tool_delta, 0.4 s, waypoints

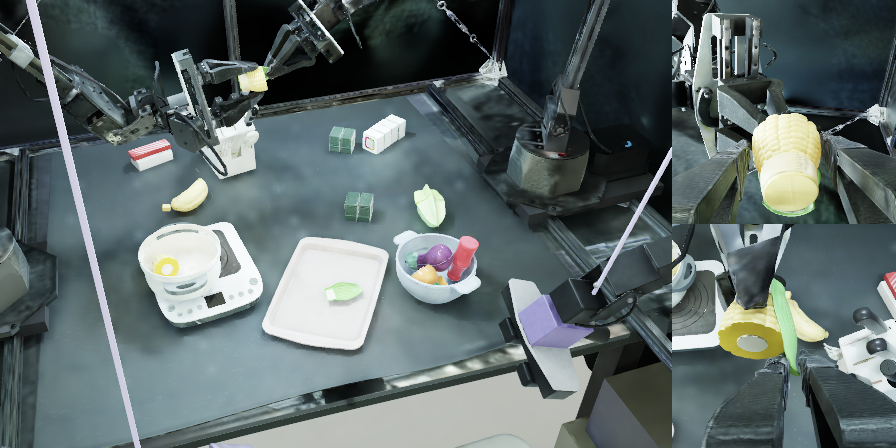R -104 497 1011, -78 55 -29, -36 -3 93, 4. L -127 499 977, 94 -15 31, 16 99 -2, 35. Camera 744, 0 62 78, 100 0 0

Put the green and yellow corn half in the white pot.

R497510498500500500496 L500498500500500500465
